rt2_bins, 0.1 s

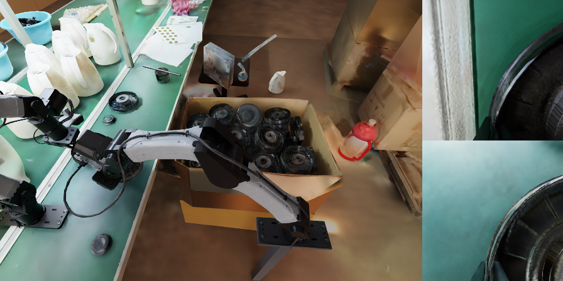R 112 180 64, 14 49 -86, 96 -29 -1, 4. L 257 382 41, 20 1 -98, -6 -100 -2, 2. Camera -230 -170 672, 65 4 -76, 6 -100 0

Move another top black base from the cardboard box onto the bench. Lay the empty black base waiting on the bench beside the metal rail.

0 128 128 127 128 128 127 255 128 127 128 128 128 128 255
